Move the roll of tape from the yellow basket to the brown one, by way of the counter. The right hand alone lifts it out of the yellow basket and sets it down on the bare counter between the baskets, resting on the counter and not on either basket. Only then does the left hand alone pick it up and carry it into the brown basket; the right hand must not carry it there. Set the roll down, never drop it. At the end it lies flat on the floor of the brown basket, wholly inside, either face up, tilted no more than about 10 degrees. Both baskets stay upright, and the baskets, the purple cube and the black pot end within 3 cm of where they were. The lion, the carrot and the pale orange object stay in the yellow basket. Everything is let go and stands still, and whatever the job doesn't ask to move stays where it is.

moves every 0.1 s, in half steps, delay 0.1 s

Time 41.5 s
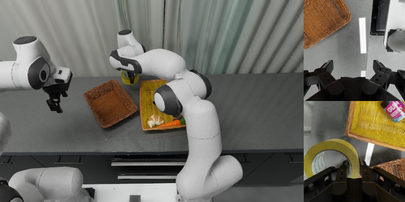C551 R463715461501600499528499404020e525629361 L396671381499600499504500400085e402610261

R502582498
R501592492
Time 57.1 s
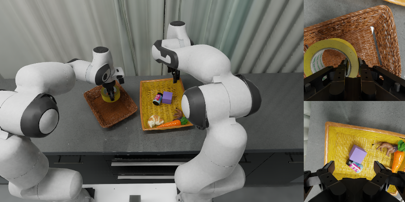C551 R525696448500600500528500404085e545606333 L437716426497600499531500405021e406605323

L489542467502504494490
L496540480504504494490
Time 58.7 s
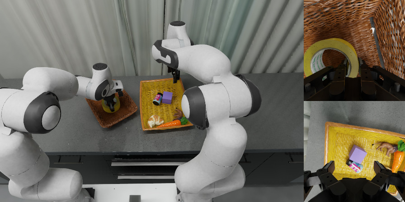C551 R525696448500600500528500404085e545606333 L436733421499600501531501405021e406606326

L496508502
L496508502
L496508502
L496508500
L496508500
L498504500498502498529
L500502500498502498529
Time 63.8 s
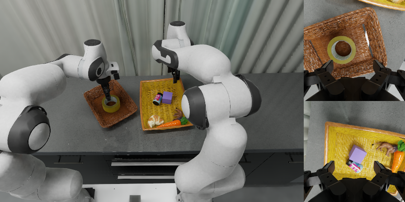C551 R525696448500600500528500404085e545606333 L435701421500600500530500405085e405602310

hold
hold
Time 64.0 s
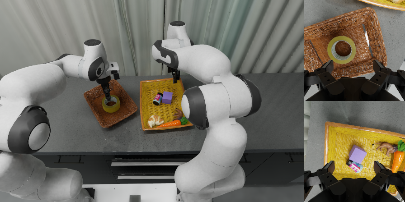C551 R525696448500600500528500404085e545606333 L436701421500600500530500405085e405602310

hold
hold
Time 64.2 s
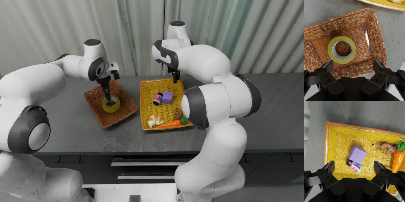C551 R525696448500600500528500404085e545606333 L436701421500600500530500405085e405602310

hold
hold
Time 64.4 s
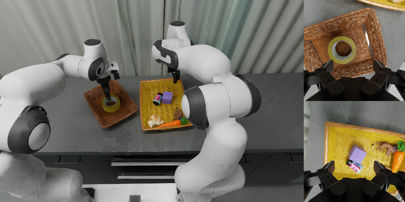C551 R525696448500600500528500404085e545606333 L436701421500600500530500405085e405602310

done
